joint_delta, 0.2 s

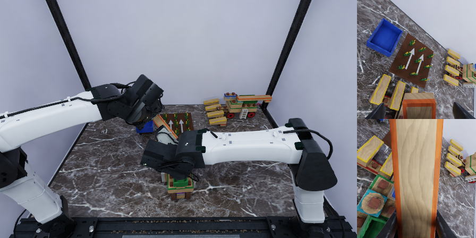R joints 83 116 102 -59 58 28, 213 9 204, 86 2 -51, 35 -75 56, 31. L joints -59 92 91 -49 -38 -81, 309 113 281, 79 -9 -61, 35 -75 56, 75. Camera -179 3 660, 76 1 -65, 0 -100 -1

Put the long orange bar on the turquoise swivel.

R500500500500499500469 L500500500500500500496
